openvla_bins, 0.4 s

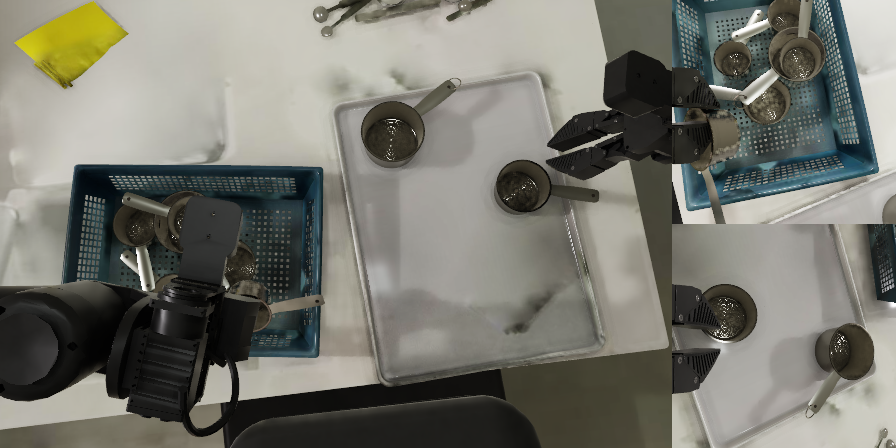R 290 -90 785, -41 15 90, 16 -96 23, 19. L -125 98 711, -7 5 100, 98 21 6, 12. Camera 862, -4 -19 -98

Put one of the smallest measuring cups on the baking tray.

128 128 128 128 128 128 47 160 135 134 101 133 109 0
